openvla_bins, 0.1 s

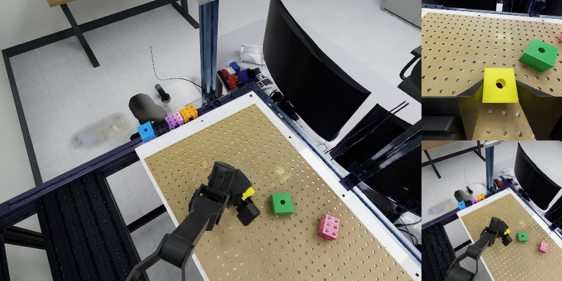R 105 165 744, 58 3 82, 59 68 -44, 45. Camera 754, 0 -51 -86

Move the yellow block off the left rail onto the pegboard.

128 129 129 128 128 128 0
